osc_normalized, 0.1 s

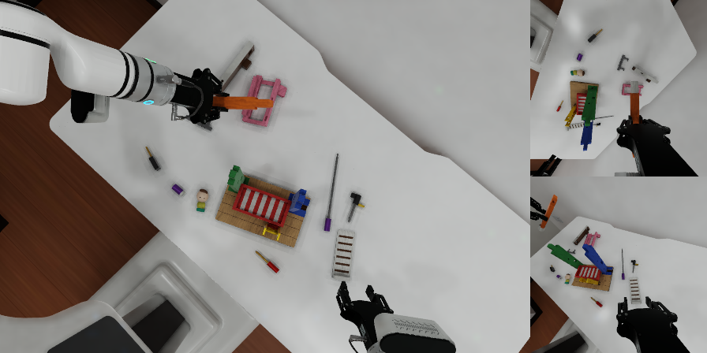R 343 -230 165, 32 37 -87, 55 -82 -14, 48. L 420 186 244, 43 -27 -86, 77 60 20, 20. Camera 319 -14 843, 9 9 -99, 68 -73 0

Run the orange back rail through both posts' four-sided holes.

[0.000, 0.000, 0.000, 0.000, 0.000, 0.000, -0.54, 0.021, -0.040, 0.057, -0.041, 0.023, 0.106, 1.00]
